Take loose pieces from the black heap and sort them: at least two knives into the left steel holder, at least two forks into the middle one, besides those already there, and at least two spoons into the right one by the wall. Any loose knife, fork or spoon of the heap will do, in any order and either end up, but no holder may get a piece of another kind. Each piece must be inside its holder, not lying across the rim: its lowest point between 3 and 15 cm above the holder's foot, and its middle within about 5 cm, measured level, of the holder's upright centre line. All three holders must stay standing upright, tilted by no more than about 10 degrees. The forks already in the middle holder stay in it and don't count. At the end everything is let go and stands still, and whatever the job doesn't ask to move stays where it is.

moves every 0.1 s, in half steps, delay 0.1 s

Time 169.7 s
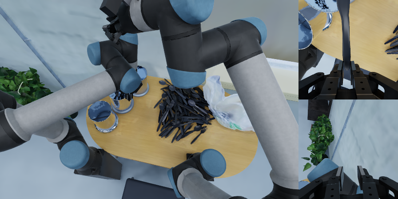C561 R468578357436556553537463585024 L473675347494592462598513517010

L428508481468488496490
L400508467453480491490
L388504455442472485490
L394492448437462476490
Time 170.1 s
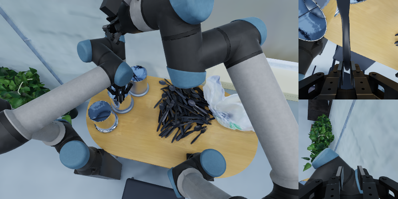C561 R468578357436556553537463585024 L460675343501582443596514523010

L406482448439454466490
L425474456446446462490
L443470469457444459490
L459472482466446463490
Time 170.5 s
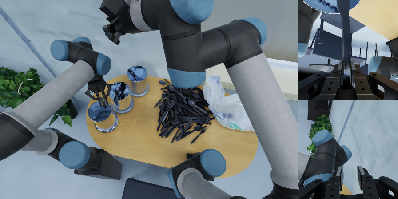C561 R468578357436556553537463585024 L445672335531557424590508542010

L471478493477456469490
L482488497485472481490
L492496499493488493490
hold
